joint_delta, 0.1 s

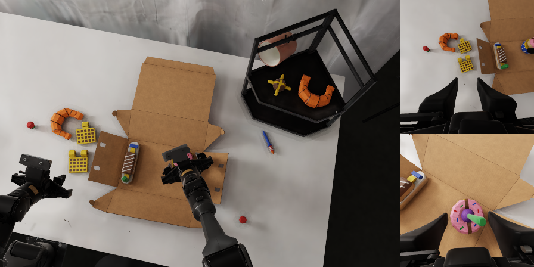R joints 37 105 -57 -5 11 2, 366 -59 45, 48 29 -83, 58 -82 5, 87. L joints -1 52 -35 -5 46 6, 223 281 162, 50 -3 -86, -7 -100 0, 43. Camera 122 -165 1272, 27 6 -96, 21 -98 0

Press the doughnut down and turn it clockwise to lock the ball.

R453507452816590068501 L500500500500500500499
